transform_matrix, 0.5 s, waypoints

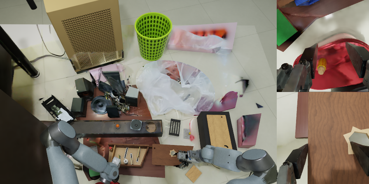R 320 -232 119, 1 57 -82, 100 -2 0, 69. L 204 179 128, 0 8 -100, -38 -92 -8, 43. Camera 74 -16 1528, 48 3 -88, 2 -100 -2
right matrix: 0.022 1.000 0.009 0.320 0.820 -0.023 0.572 -0.232 0.572 -0.005 -0.820 0.119; gripper: 0.069
left matrix: 0.926 -0.376 0.000 0.204 -0.375 -0.923 0.082 0.179 -0.031 -0.076 -0.997 0.128; gripper: 0.043

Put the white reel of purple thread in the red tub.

right gripper: 0.050
left matrix: 0.854 -0.520 -0.001 0.322 -0.519 -0.853 -0.062 0.109 0.032 0.053 -0.998 0.120
